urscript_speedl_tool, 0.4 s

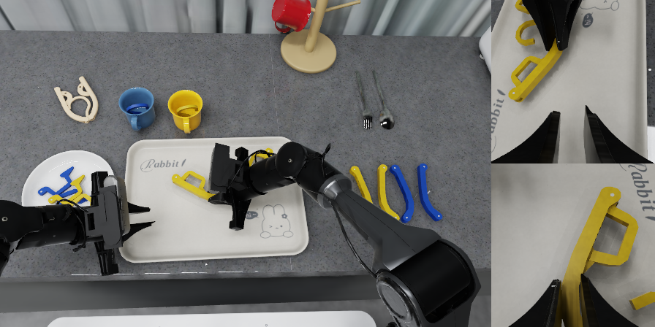R -22 703 285, -65 76 3, 6 0 100, 13. L -147 633 212, 65 67 34, 18 30 -94, 19. Camera 745, 5 89 46, 100 -6 0

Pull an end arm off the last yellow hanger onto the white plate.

speedl(in_tool([0.010, -0.097, -0.015, 0.19, -0.02, -0.42]), a=5) # right
rq_move(255) # right
speedl(in_tool([0.022, 0.008, 0.031, -0.14, 0.03, 0.06]), a=5) # left
rq_move(202) # left
